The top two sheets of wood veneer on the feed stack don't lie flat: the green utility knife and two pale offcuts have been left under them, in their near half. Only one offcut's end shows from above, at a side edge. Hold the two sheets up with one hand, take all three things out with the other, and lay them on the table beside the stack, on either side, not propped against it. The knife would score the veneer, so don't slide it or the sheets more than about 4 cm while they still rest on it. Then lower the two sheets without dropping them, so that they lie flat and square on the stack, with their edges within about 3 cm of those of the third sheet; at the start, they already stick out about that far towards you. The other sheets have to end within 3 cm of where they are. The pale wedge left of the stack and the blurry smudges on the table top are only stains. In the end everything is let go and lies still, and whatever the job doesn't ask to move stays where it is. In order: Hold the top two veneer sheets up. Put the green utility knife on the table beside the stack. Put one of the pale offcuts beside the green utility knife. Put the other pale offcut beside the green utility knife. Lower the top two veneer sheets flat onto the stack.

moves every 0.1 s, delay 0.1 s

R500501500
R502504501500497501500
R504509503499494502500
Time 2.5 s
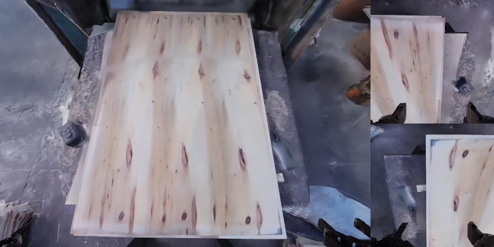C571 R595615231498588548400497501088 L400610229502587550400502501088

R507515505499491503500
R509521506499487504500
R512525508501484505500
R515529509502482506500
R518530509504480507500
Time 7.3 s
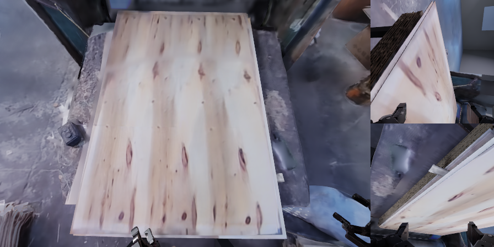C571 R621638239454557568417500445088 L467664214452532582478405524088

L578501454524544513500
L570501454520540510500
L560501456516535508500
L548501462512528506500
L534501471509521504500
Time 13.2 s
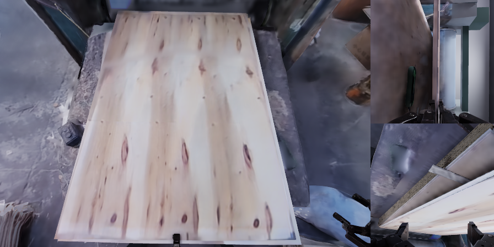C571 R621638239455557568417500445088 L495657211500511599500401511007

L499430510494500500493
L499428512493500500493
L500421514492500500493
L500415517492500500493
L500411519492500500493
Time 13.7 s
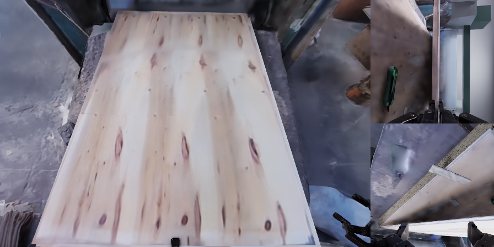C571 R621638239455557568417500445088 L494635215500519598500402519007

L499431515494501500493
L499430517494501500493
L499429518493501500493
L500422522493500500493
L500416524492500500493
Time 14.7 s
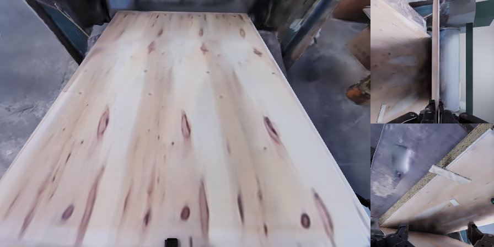C571 R621638239455557568417500445088 L494590227500533594501406533007

L501446520495500500493
L501454518496500500493
L501469512
L501481508
L501489504
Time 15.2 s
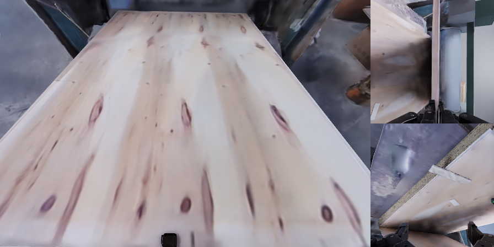C571 R621638239455557568417500445088 L494576232500538593501407538007

L501495502
L501497501
hold
hold
hold
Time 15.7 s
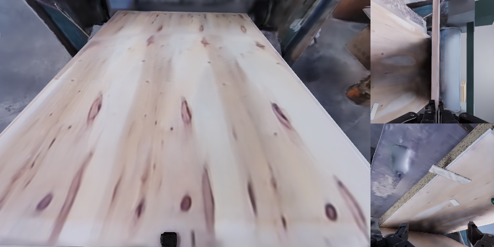C571 R621638239455557568417500445088 L494575233500538592500408538007

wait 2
R498501502500499500500
R492505506498497500500
R483510513496494499500
R473517520494490499500
R460524528491486498500
R448531535489483497500
R435537541487480496500
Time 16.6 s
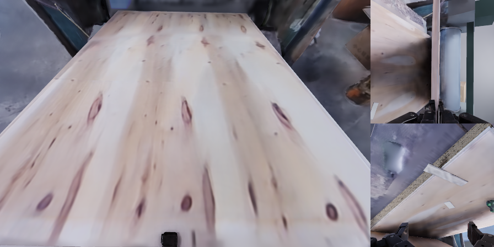C571 R613642244449562560422497437088 L494575233500538593500407538007

R422543546486478494500
R409547549486477492500
R396551549486476490500
R384553547488476488500
R408541535491482491500
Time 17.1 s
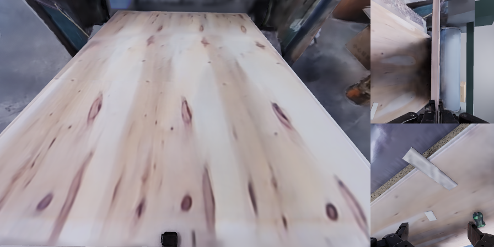C571 R587656258443573537439492421088 L494575233500538593500407538007

R400541531493483490500
R392542527494483489500
R377545524495483488500
R400536517496486490500
R393536511498487490500
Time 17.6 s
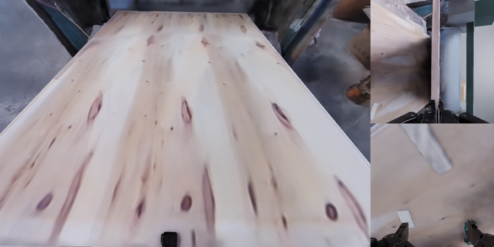C571 R555669267446581521454492412088 L494575233500538593500407538007

R389536505499487490500
R381537499500487490500
R378536493501487491500
R383534487502488492500
R396529484503490494500
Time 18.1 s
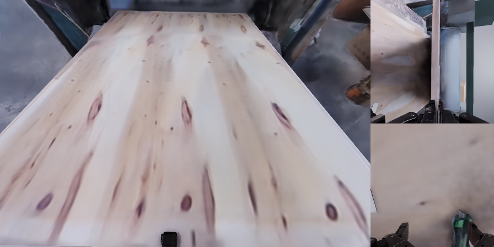C571 R521679267452587514465496406088 L494575233500538593500407538006

R414524484503492495500
R437517486502494497500
R460511490502497498500
R477507494
R489504497
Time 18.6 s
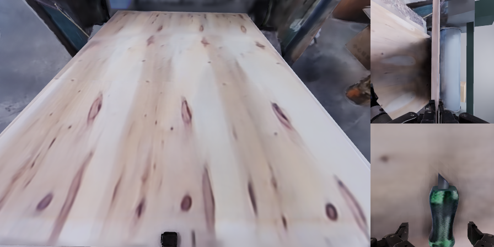C571 R500684262454588513472500404088 L494575233500538593500407538006

R495503498
R498503499
R499502499
R500502500
hold
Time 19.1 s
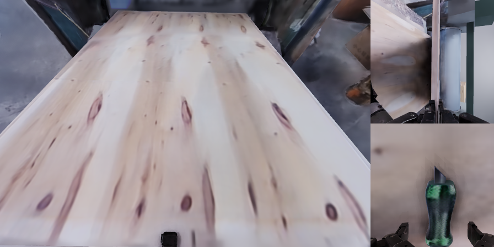C571 R498685262455588514472500404088 L494575233500538593500407538006

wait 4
R497502500500499500500
R494505499500498500500
R491507499500497500500
R490507499500497500500
R492508499
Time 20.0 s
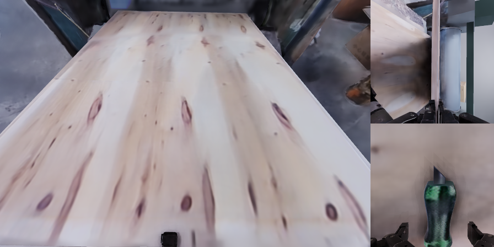C571 R497687262455588512473500404088 L494575233500538593500407538006

R495509500
R497510500
R498510500
R498510499
R498509499
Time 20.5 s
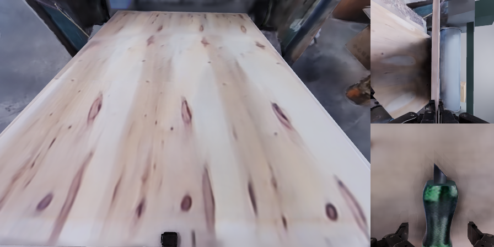C571 R496690262455588512474500403088 L494575233500538593500407538006

R499508499
R499508500
R499507500
R499506500
R499506500
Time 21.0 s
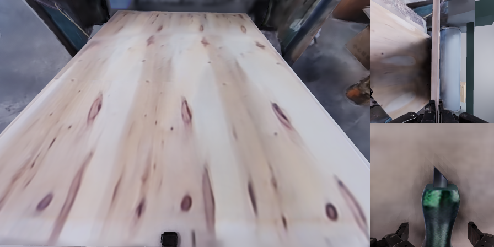C571 R496692262455588512474500403088 L494575233500538593500407538006

R499505500
R499505499
R499504499
R499504499
R499504499
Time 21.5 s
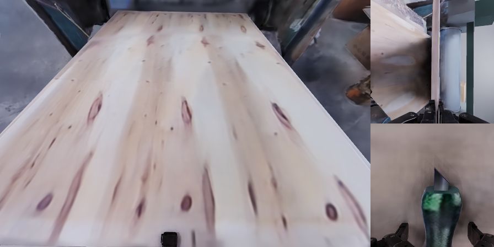C571 R496693262455588512474500403088 L494575233500538593500407538006

R500505499
R500500500
hold
R500499500
R500498499
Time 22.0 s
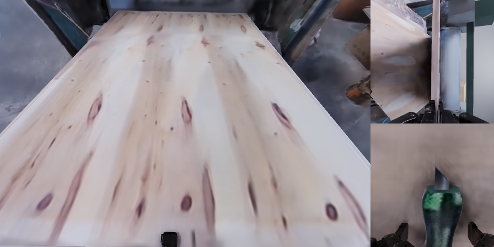C571 R496693262454588512474500403088 L494575233500538593500407538006

hold
R500492500500500500479
R500486500501500500479
R500486500501500500460
R500488501501500500460
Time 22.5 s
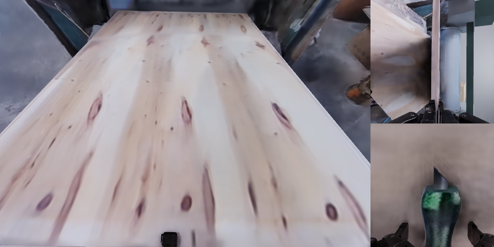C571 R496692262454588512474500403075 L494575233500538593500407538006

R500492501501500500460
R500494501501500500460
R500496500500500500460
R500497500500500500460
R500497500500500500460
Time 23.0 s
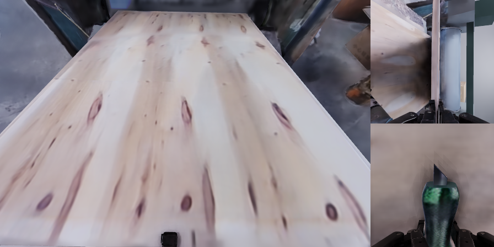C571 R496690262455588512474500403041 L494575233500538593500407538006

R500498501500500500460
R500499501500500500460
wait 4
R500493499
R500486499
R500473499
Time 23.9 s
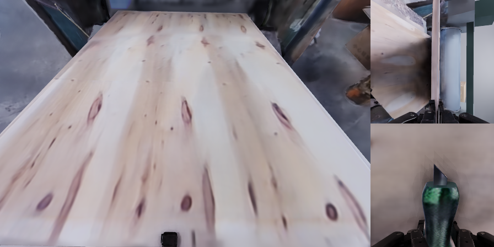C571 R496689262455588512474500403041 L494575233500538593500407538006

R500463500
R500468500
R500477500
R500486500
R500493500
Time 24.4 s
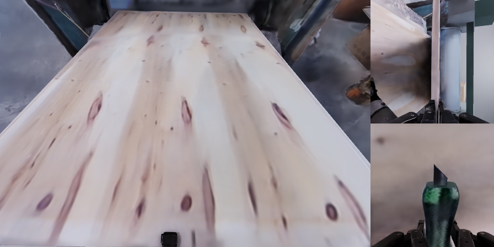C571 R496681262455588512474500403041 L494575233500538593500407538006

R500496500
R500498500
hold
hold
hold
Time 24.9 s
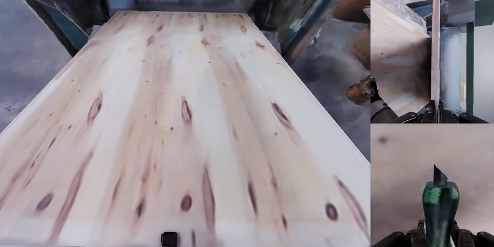C571 R496680262455588512474500403041 L494575233500538593500407538006

hold
R507501507500501500490
R529501526500505500490
R564502552500511500490
R608505578500518500490
R596505568500516500490
R632507579500520500490
R602506557499515500490
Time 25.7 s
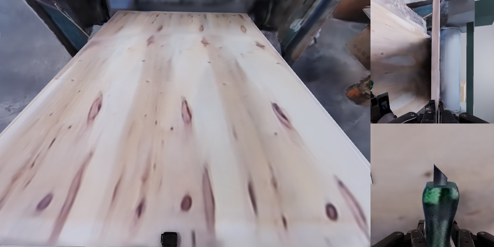C571 R519680280457588519462501408041 L494575233500538593500407538006

R641507565499520500490
R611506547499515500490
R652508551499520500490
R619507536500516500490
R656509535500520501490
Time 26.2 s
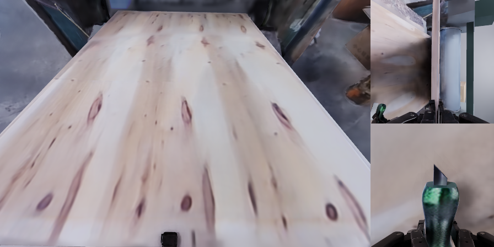C571 R557681298461588526445501416041 L494575233500538593500407538006

R620508523500515501490
R649510518499518501490
R613508510499514501490
R631509504499516500490
R629509498500516500490
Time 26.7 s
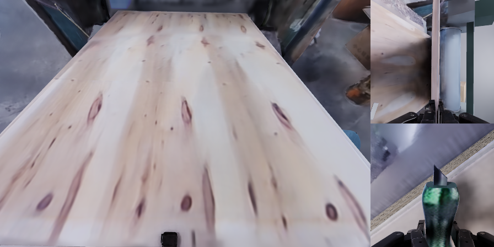C571 R597683305466588532431500427041 L494575233500538593500407538006

R601508496500512500490
R582507494500510500490
R551506495500506501490
R530504497500504501490
R515503498
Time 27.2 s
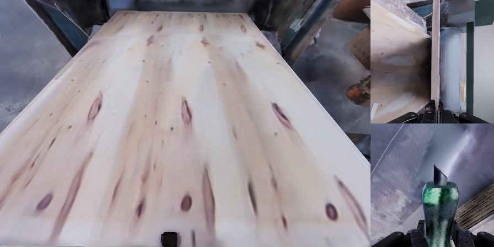C571 R623685304470588536424500435041 L494575233500538593500407538006

R507503499
R503503500
R501503500
R500502500
hold
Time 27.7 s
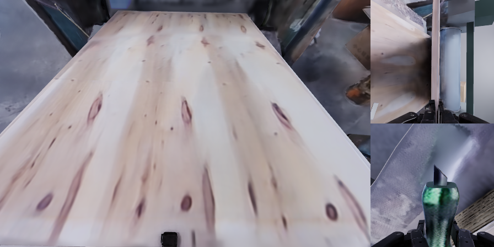C571 R625685304470588536423500436041 L494575233500538593500407538006

hold
R500506500
R500512500
R500517500
R499522500
R499518500
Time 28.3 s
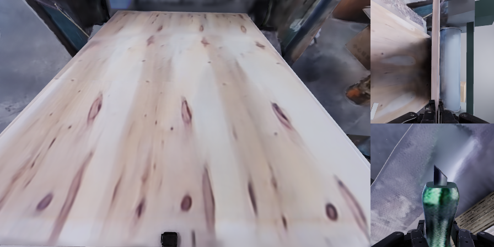C571 R625688304470588536423500436041 L494575233500538593500407538006

R499519500
R499519499
R499521499
R499523499
R499518500
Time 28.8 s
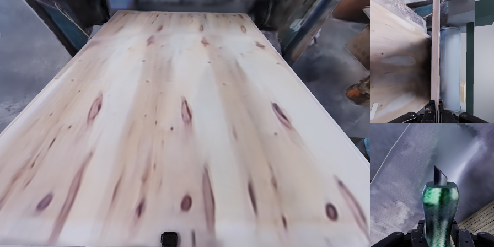C571 R625694304470588536423500436041 L494575233500538593500407538006

R499519500
R499519500
R499521500
R499523499
R499518499
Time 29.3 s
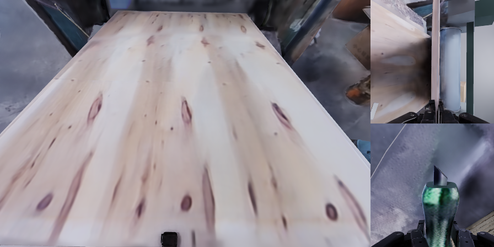C571 R625700304470588536423500436041 L494575233500538593500407538006

R499519499
R499519499
R499521500
R499523500
R499518500
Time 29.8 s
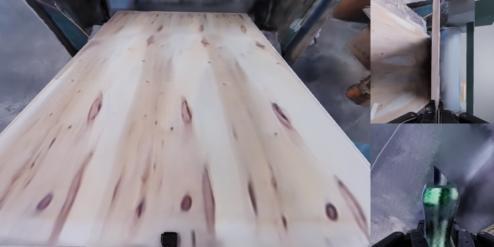C571 R625706304470588536423500436041 L494575233500538593500407538006

R499517500
R499515499
R499513499
R499511499
R499508499500500500519
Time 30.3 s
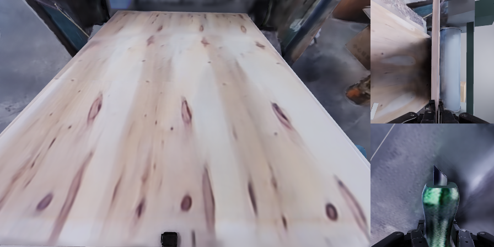C571 R625711304470588536423500436041 L494575233500538593500407538006

R499506500500500500519
R499503500500500500519
R499502500500500500519
R499493500499500500517
R499485499
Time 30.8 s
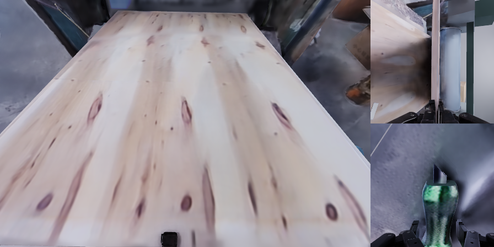C571 R625712304470588536423500436060 L494575233500538593500407538006

R499469499
R500452500
R500441500500499499485
R500434500500499499485
R500430500501499499485
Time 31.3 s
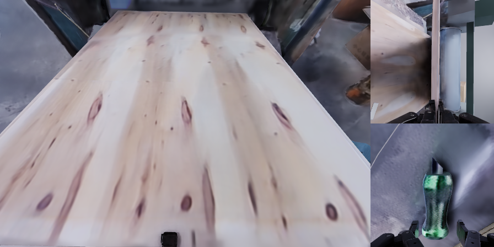C571 R625701304469588536423499436060 L494575233500538593500407538006

R500428500
R500444500
R500461500
R500476500
R500487500
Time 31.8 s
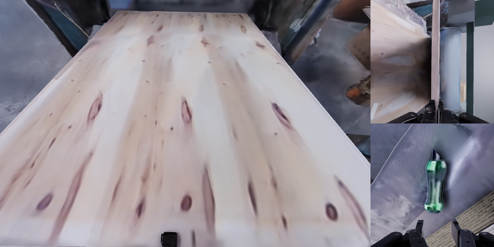C571 R625685304470588536423500436045 L494575233500538593500407538006

R500493500
hold
hold
R500504500
R500504500
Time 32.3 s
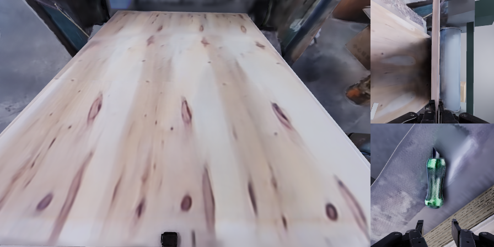C571 R625682304470588536424500436045 L494575233500538593500407538006

R500504500
R500504499
R500504499
R500503499
hold
hold
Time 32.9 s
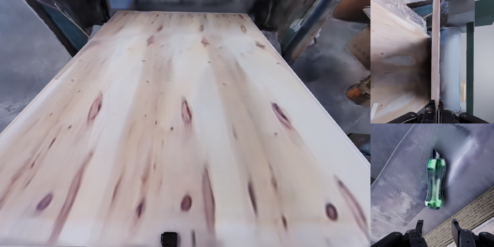C571 R625683304470588536424500436045 L494575233500538593500407538006

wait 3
R482500503500498501500
R435502509501490502500
R372505512503480504500
R380504511503481503500
R336504503505474504500
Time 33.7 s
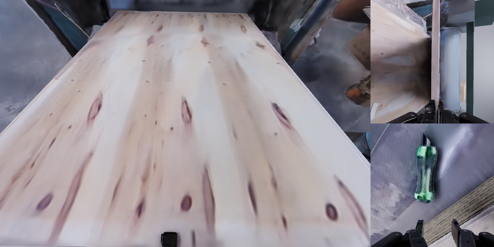C571 R607685306465587534430499429045 L494575233500538593500407538006

R373502499504480503500
R343503487504475505500
R381502487503481504500
R368503477503478504500
R386502476503481504500
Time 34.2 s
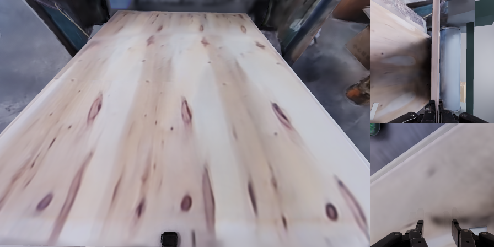C571 R566686303454585527448499415045 L494575233500538593500407538006

R415501480502486503500
R444499486502491502500
R469499492501495501500
R484498496
R492498498
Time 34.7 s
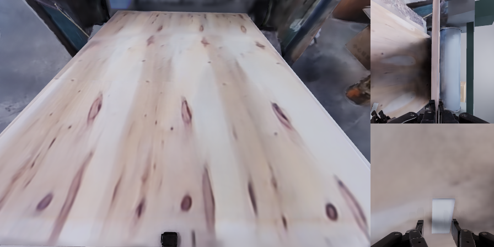C571 R546687298449583523459499409045 L494575233500538593500407538006

R496498499
R498498500
hold
hold
hold
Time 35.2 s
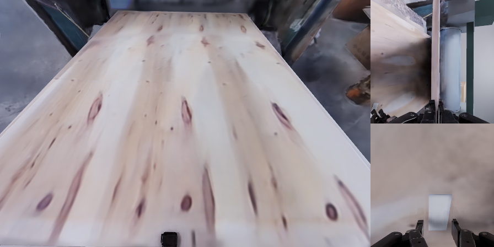C571 R544687298449583523459500409045 L494575233500538593500407538006

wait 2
R501501500
R501503499
R500504499
R500505498
R499505498
R499506497
R499506497
R499506497
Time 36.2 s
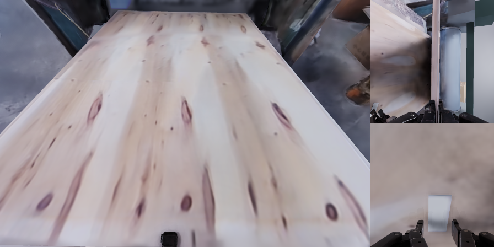C571 R544687297449583523459500409045 L494575233500538593500407538006

R499506498
R499506499
R499507499
R499507499
R499507499
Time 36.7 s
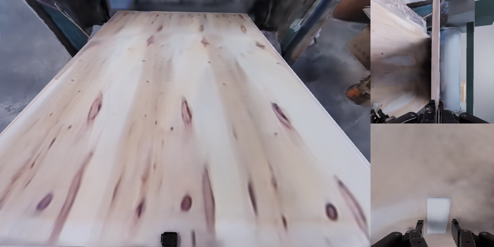C571 R544688297449583523459500409045 L494575233500538593500407538006

R499507499
R500506499
R500505499
R500504499
R499503499
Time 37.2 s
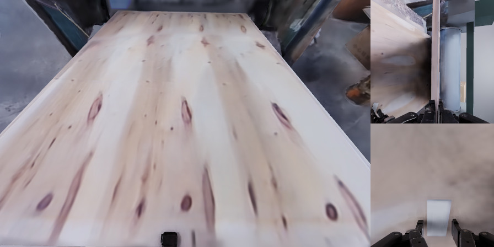C571 R544689297449583523459500409045 L494575233500538593500407538006

R499503499
R499503499
R500502500
hold
hold
R500500500500500500460
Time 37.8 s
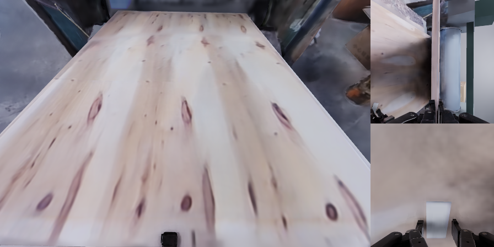C571 R544690297449583523459500409045 L494575233500538593500407538006

R500499500500500500460
R500499500500500500460
hold
R500500500500500500467
R500500500500500500468
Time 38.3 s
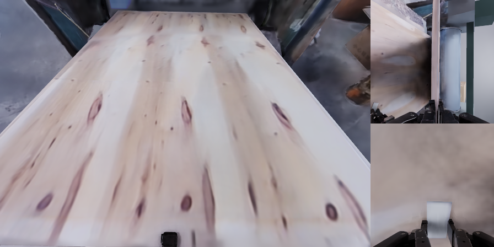C571 R544690297449583523459500409032 L494575233500538593500407538006

R500500500500500500468
R500500500500500500468
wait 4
R500492500
R500485500
R500472500
R500461500
R500466500
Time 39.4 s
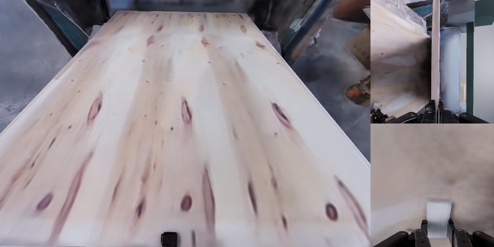C571 R544687297449583522459499409032 L494575233500538593500407538006

R500475500
R500484500
R500491500
R500494500
R500496500
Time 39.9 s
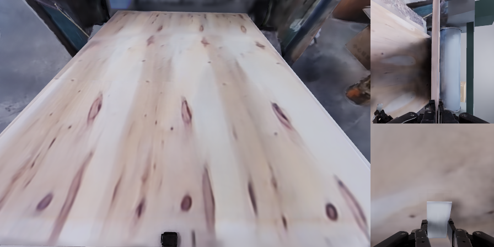C571 R544681297449583522459499409032 L494575233500538593500407538006

R500497501
hold
hold
hold
hold
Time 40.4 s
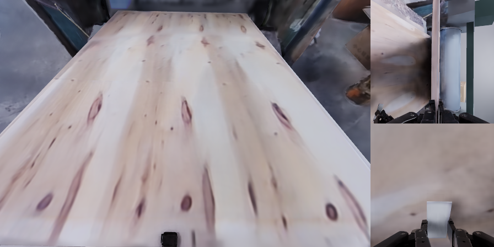C571 R544680297449583523459500409032 L494575233500538593500407538006

R515501512500503500490
R556503541500510500490
R616508576500520500490
R609509570500519500490
R587508554499515500490
R624513562499520500490
R598511546499516500490
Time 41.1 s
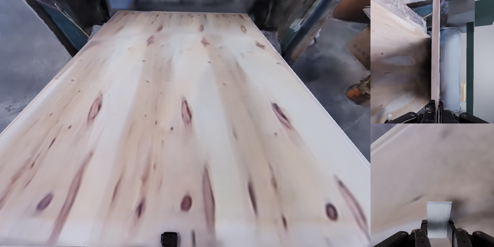C571 R571681316453583531445500417032 L494575233500538593500407538006

R646517558500523500490
R617515543500518500490
R639519542500521500490
R605516529500516500490
R595515522499514500490
